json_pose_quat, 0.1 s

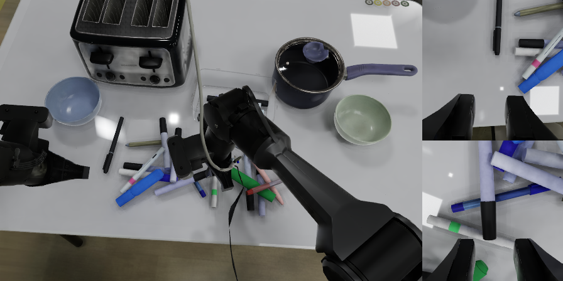R 340 0 87, 0 17 -99, 94 34 6, 29. L 290 259 170, 30 -4 -95, -11 -99 1, 22. Camera 111 -14 692, 42 1 -91, 3 -100 0
{"right": {"position": [0.340, 0.000, 0.087], "rotation": [0.048, -0.571, -0.816, -0.068], "gripper": 0.029}, "left": {"position": [0.290, 0.259, 0.170], "rotation": [0.014, 0.987, -0.054, 0.152], "gripper": 0.022}}

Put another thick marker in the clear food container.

{"right": {"position": [0.333, 0.009, 0.096], "rotation": [0.059, -0.560, -0.822, -0.082], "gripper": 0.030}, "left": {"position": [0.287, 0.262, 0.179], "rotation": [0.009, 0.987, -0.052, 0.154], "gripper": 0.023}}
